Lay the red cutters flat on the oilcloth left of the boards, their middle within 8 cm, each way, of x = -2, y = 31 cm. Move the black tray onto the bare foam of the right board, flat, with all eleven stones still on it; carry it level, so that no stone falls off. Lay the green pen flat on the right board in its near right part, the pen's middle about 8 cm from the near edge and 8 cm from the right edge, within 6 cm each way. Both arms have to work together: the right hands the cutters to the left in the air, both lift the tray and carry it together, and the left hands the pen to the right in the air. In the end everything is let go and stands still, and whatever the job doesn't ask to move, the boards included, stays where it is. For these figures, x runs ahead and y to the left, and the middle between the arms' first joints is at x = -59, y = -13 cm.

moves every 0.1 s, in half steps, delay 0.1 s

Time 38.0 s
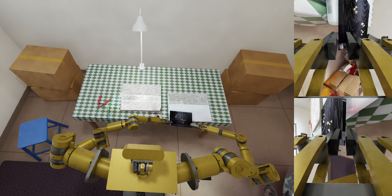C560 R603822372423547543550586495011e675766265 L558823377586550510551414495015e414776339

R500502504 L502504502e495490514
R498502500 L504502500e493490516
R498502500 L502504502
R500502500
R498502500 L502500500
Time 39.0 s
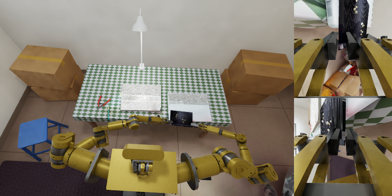C560 R605823373423547544551586496011e674768266 L559824379586550510550414494015e415774341

R500500500 L502502504
R500500500 L504500504
hold
hold
hold
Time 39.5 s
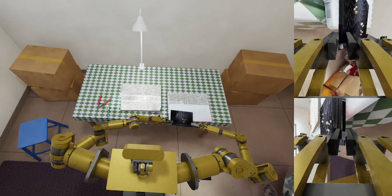C560 R605823374423547544550586495011e674768267 L560824380586549510550414494014e415772344

R496498498
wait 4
R498500498 L502500498
R498502498 L502502496
R496504498 L502504498
R496504498 L502504498500500498490
R496502498500500500490 L502504498
R496502496 L500504496
R496500496 L500502496
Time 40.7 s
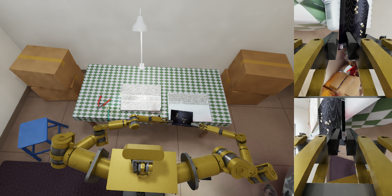C560 R606824375424547544551586496011e674768267 L560824380587548510549413493014e415772343

R496500498
R496500496
R496500496
R496500496
R496498498
R496500496
R496500496 L496498496500500500514
R496498498 L490494496500500500508
R498500498 L494496496498500500506
R500500500 L492496500
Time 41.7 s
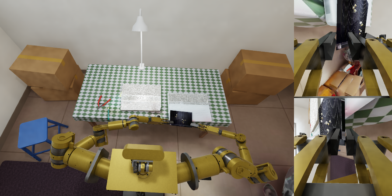C560 R604824373423547543550586496011e674768267 L560824378587549509549413493022e414773343

L490494500
L490494500
L492496500
R502502504 L492496500
R502502506500502500490 L494496500
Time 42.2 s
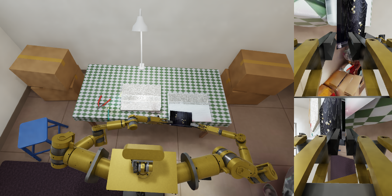C560 R604824373423547543550587496011e674768267 L558823378587549509549413494022e412774344

R500502508502504500490 L494496500
R500502508 L494496500
R502502506 L494496500
R502502506500502500490 L496496500
R502502504 Le490496508
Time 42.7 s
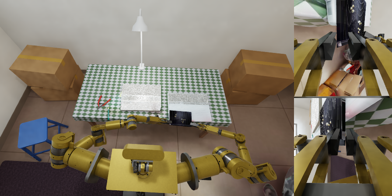C560 R604824375423546544550587497011e673769267 L556822378587549509550413494022e410774344

R502502504 L498498500e490494508
R502502506498502500490 L496498500
R500502506 L496498500
R500500504500502500490 L498498500
R502500504 L498498500
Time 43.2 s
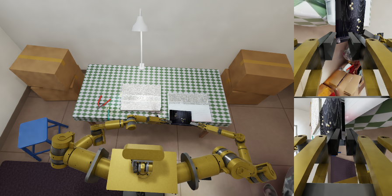C560 R604824376424546545550587496011e673769268 L556821378587549509549413494022e409774345

R502500504 L498498500
R502500506500502500490 L498498500
R502502506 L496498502
R500502504500504500490 L496498502
R500502504 L498498502
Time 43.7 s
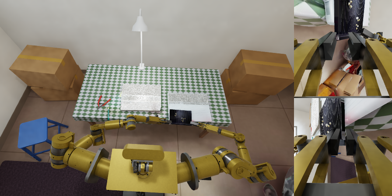C560 R604824378424546547550587495011e673769268 L555820377587548509549413494022e409774345

hold
hold
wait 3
R508496496498500500514 L500500500500500500508
R516490491498500500508 L500498498500500500508
R517490485500500500506 L500500500500500500506
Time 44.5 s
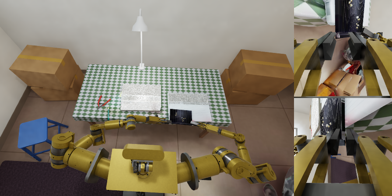C560 R605823378425546548550587494015e673769267 L555820378587548509549413494026e408774345

R515490479
R509496488
R503500484
R499500476
R497502470
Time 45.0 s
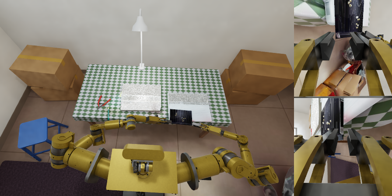C560 R608822374425547547550586494018e673768263 L555820378587548509549413494028e408774345

R497502478
R489500484
R479498485
R479498487e481514485
R480500495e480518491
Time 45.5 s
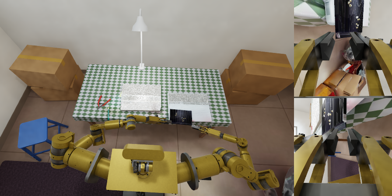C560 R605822368425547547550586494018e671768258 L555820378587548509549413494028e408774345

R476496507
R480498503
R480498503
R474498505
R482498503
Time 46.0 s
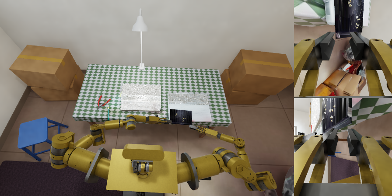C560 R600822368425547547550586494018e669770257 L555820378587548509549413494028e408774345

R482496503
R474498503
R480498503e488512501
R480498503e488512501
R476496505
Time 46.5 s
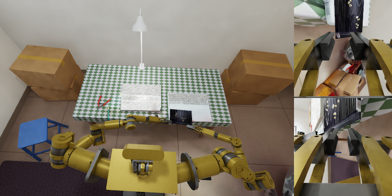C560 R594822369425547547550586494018e667772258 L555820378587548509549413494028e408774345

R482496503
R480498503
R474498505
R480496503
R486498507
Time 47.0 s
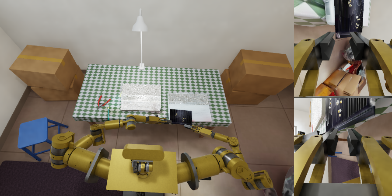C560 R589821370425547547550586494018e666773259 L555820378587548509549413494028e408774345

R484500511500498500500
R491498516
R501498520500496500500
R503498520500494500500
R503498522500494500500
